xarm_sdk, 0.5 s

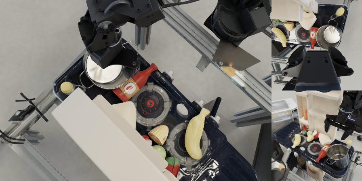R 237 -102 160, 5 14 -99, 1 -99 -14, 52. Camera 321 13 751, -11 -10 -99, -66 75 0
arm.set_servo_cartesian([237.0, -102.5, 159.5, -172.1, -2.8, 0.2])
arm.set_gripper_position(850)

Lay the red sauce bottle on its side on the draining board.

arm.set_servo_cartesian([195.6, -59.6, 84.2, -188.6, -0.7, -5.1])
arm.set_gripper_position(628)
